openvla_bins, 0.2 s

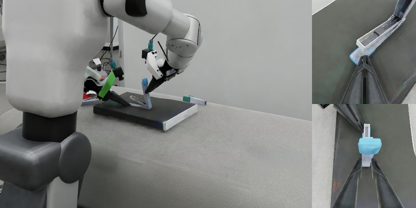R -22 -49 1255, -53 55 65, 59 -31 75, 15. L -92 -3 1313, 83 48 29, 15 30 -94, 0. Camera 424, 0 -95 -30

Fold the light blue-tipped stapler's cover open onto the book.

127 127 128 129 128 129 90 128 127 128 128 128 128 0
